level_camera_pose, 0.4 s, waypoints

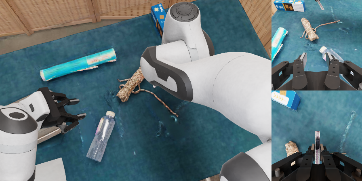R 124 866 391, 2 100 0, 71 -2 -70, 10. L -187 826 231, 61 72 34, 47 2 -88, 43. Camera 995, 0 94 34, 100 0 0
R531717348502600500571498430010 L453706308561572534547502412043

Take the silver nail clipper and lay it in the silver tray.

R507711324501600500537500407000 L474704310570570517523501403043
